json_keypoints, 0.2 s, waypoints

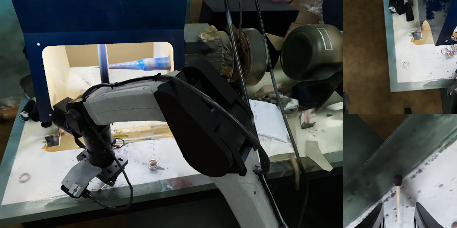R 272 65 18, -1 -1 -100, 65 76 -1, 30. L 274 295 320, 49 1 -87, 0 -100 -1, 98. Camera -78 -2 564, 72 -17 -68, -16 -98 7
{"right": {"points": [272.9, 66.6, 138.4, 255.8, 46.3, 18.8, 288.3, 84.2, 18.1]}, "left": {"points": [215.5, 294.7, 424.9, 274.4, 236.4, 319.9, 274.3, 354.6, 320.7]}}

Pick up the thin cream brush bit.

{"right": {"points": [274.1, 67.3, 124.7, 255.2, 46.4, 5.5, 288.5, 83.2, 4.1]}, "left": {"points": [215.5, 294.7, 424.9, 274.4, 236.3, 320.0, 274.4, 354.5, 320.8]}}
